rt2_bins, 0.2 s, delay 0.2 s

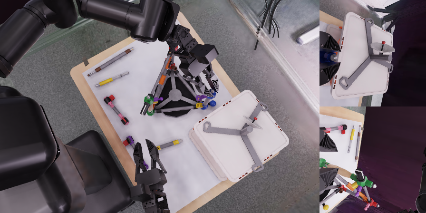R 276 -83 213, 30 92 -25, 92 -21 32, 27. L 559 -55 259, 17 -75 -64, -98 -22 -1, 19. Camera 270 -193 1102, 13 21 -97, 85 -53 0

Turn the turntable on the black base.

0 128 128 128 128 128 128 178 111 124 128 128 128 112 208
